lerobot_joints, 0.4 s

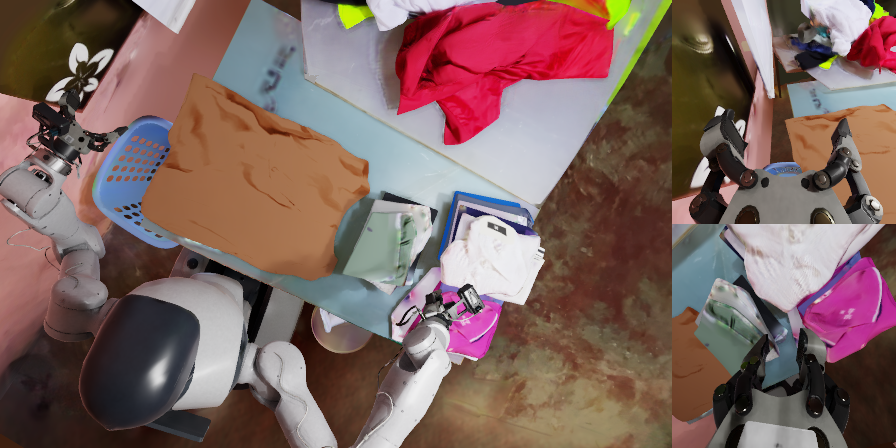R joints -52 49 43 -113 47 20 41, 284 -599 269, 38 -25 -89, -61 -80 -3, 39. L joints 71 -63 -121 -131 35 -10 -76, 454 339 380, 92 -27 -27, -28 -96 -1, 121. Camera 489 -197 1419, -10 -5 -99, 35 -94 2
{"right_j1.pos": -52.0, "right_j2.pos": 49.4, "right_j3.pos": 43.0, "right_j4.pos": -112.6, "right_j5.pos": 47.0, "right_j6.pos": 20.4, "right_j7.pos": 40.8, "right_grip.pos": 32, "left_j1.pos": 70.9, "left_j2.pos": -62.5, "left_j3.pos": -120.9, "left_j4.pos": -131.2, "left_j5.pos": 34.7, "left_j6.pos": -10.2, "left_j7.pos": -76.3, "left_grip.pos": 100}

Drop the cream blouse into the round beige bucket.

{"right_j1.pos": -63.2, "right_j2.pos": 38.9, "right_j3.pos": 56.7, "right_j4.pos": -103.6, "right_j5.pos": 47.1, "right_j6.pos": 33.4, "right_j7.pos": 38.6, "right_grip.pos": 33, "left_j1.pos": 70.9, "left_j2.pos": -62.5, "left_j3.pos": -120.9, "left_j4.pos": -131.2, "left_j5.pos": 34.7, "left_j6.pos": -10.2, "left_j7.pos": -76.3, "left_grip.pos": 100}
